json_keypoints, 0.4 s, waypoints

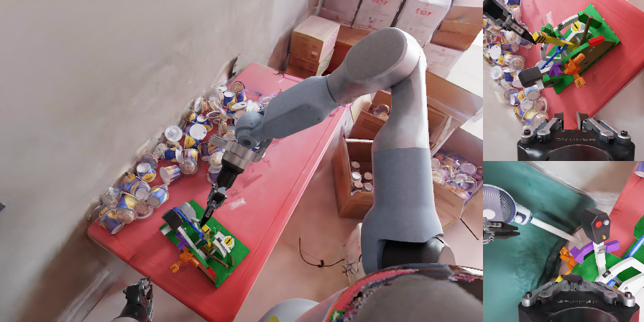R 419 -138 197, 0 82 -57, 50 -50 -71, 0. L 411 53 238, 46 -45 -77, -54 54 -64, 21. Camera 149 61 906, 34 -50 -80, -82 -57 0
{"right": {"points": [418.7, -236.4, 265.6, 413.6, -133.1, 204.0, 423.6, -143.0, 189.8]}, "left": {"points": [355.9, 107.4, 330.1, 399.6, 64.1, 225.1, 421.8, 42.1, 251.3]}}

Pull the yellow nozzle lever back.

{"right": {"points": [406.9, -234.4, 266.6, 401.4, -131.0, 205.0, 411.4, -140.9, 190.8]}, "left": {"points": [355.9, 107.5, 330.0, 399.5, 64.2, 224.9, 422.0, 41.9, 251.6]}}
